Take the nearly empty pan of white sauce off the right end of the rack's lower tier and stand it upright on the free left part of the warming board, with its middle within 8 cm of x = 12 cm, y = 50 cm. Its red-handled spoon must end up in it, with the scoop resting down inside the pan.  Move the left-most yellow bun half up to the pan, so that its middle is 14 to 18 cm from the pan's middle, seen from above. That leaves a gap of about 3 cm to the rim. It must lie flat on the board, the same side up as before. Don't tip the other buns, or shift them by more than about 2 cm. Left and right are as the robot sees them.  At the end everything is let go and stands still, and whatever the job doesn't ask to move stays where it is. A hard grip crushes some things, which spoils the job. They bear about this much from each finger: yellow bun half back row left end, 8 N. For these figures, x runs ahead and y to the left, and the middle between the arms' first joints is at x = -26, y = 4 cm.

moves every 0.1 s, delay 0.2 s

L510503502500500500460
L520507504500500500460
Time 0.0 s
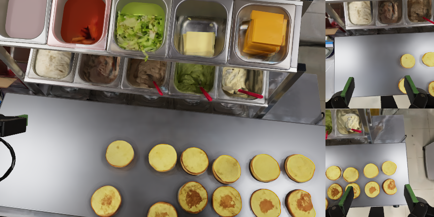C566 R596635286508587549599498489091e563593139 L418633307507587548599500487091e415592156

L542514509501507502460
L554518512502515504460
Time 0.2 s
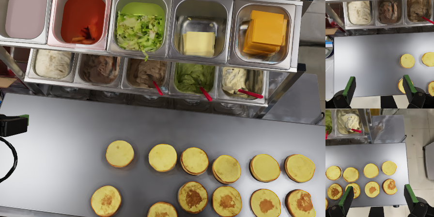C566 R596635286508587549599498489091e563593139 L420634307507587548599500487082e415592156

L562520513502518504471
L559519513502518504481
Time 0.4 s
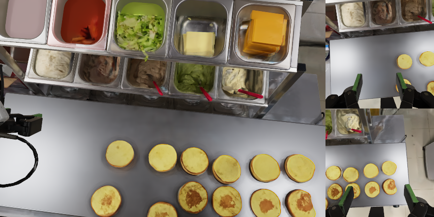C566 R596635286508587549599498489091e563593139 L429637308508587548598503479061e413590158

L558519513502517504491
L559519512502517504500
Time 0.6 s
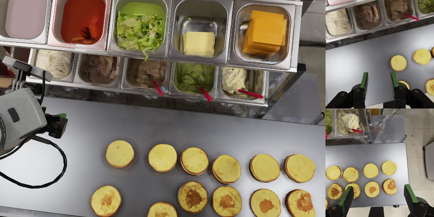C566 R596635286508587549599498489091e563593139 L445643312512587548593507463036e409584165

L560519513502518504500
L560518513502518504500
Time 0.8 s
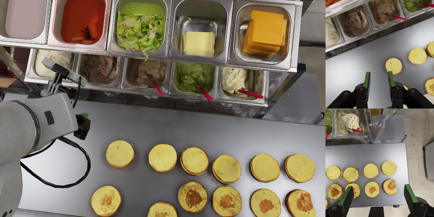C566 R596635286508587549599498489091e563593139 L457647314516587548587511451036e408579172

L559519513502518504500
L559519513502518505500
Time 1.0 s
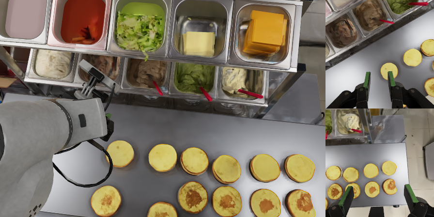C566 R596635286508587549599498489091e563593139 L467650316518586547581514443036e408575179

L559518513502517505500
L560518514502517504500
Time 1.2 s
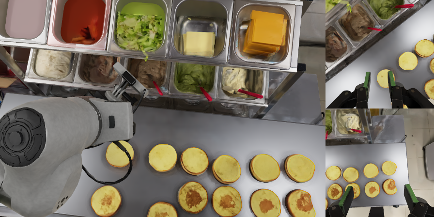C566 R596635286508587549599498489091e563593139 L482655318522587545569518430036e412569192

L559518513502518504500
L559519513502518504500
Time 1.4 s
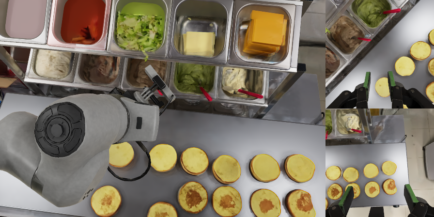C566 R596635286508587549599498489091e563593139 L495659321525587543559522422036e417566202

L559519513502517505500
L560518513502517505500
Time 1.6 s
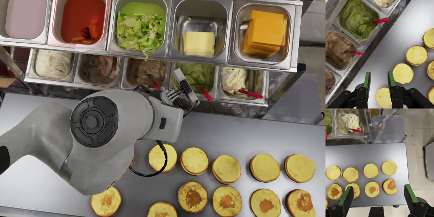C566 R596635286508587549599498489091e563593139 L504662323527587541550524417036e421565210

L560519514502518505500
L560518514502518504500
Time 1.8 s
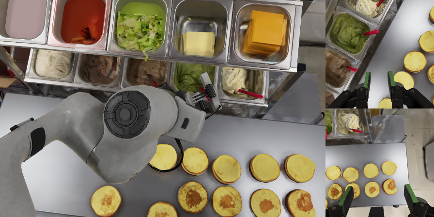C566 R596635286508587549599498489091e563593139 L516666325529587539538527411036e427566220

L560519513502517504500
L560518513502517504500
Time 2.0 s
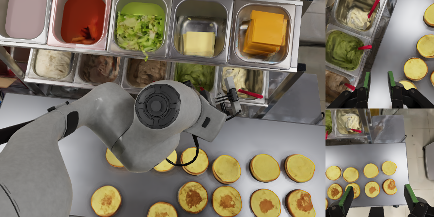C566 R596635286508587549599498489091e563593139 L531671328532588535521530407036e435568233

L556521515502517505500
L553523518502515504500
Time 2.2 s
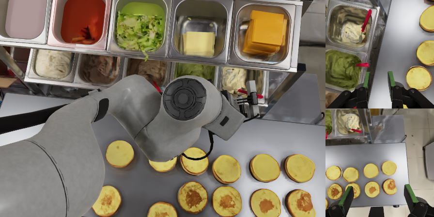C566 R596635286508587549599498489091e563593139 L544675330533588533508532406036e441572241

L543526522501511503500
L535528524501508502500
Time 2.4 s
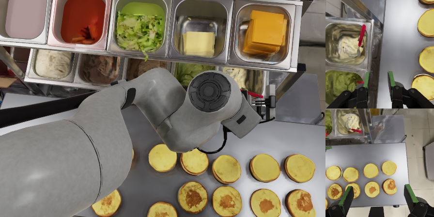C566 R596635286508587549599498489091e563593139 L554680334534589530496533406036e448578250

L522528526500504502500
L516528525
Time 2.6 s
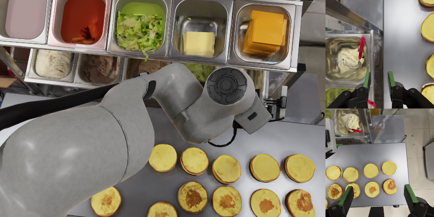C566 R596635286508587549599498489091e563593139 L561686338535589528490533406036e453584257

L509522517
L504516510
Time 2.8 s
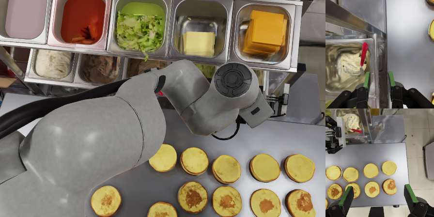C566 R596635286508587549599498489091e563593139 L564693343534590527489533406036e457590262

L501506502
hold
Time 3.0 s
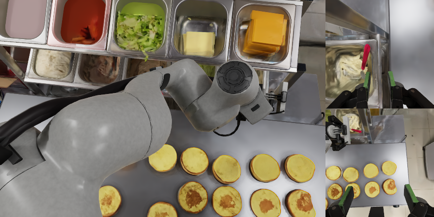C566 R596635286508587549599498489091e563593139 L565696346534590527489533406036e458593264

hold
hold
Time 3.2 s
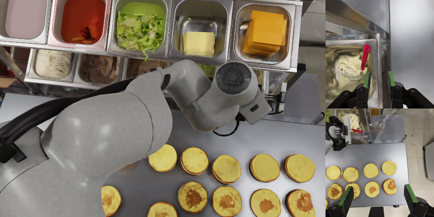C566 R596635286508587549599498489091e563593139 L566697346534590527488533406036e459593264

hold
hold
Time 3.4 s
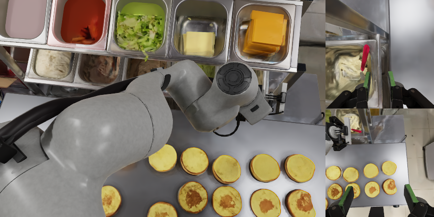C566 R596635286508587549599498489091e563593139 L566697346534590528488533406036e459594264

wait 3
L500508505501501500500
L499515509
L500521511500502499500
L502521510
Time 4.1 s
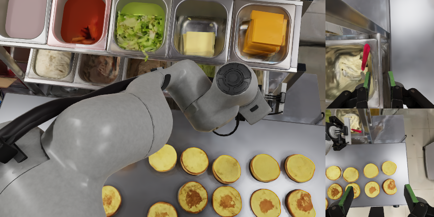C566 R596635286508587549599498489091e563593139 L565699347534590528488534407036e459595265

L502519508
L503519506499500500500
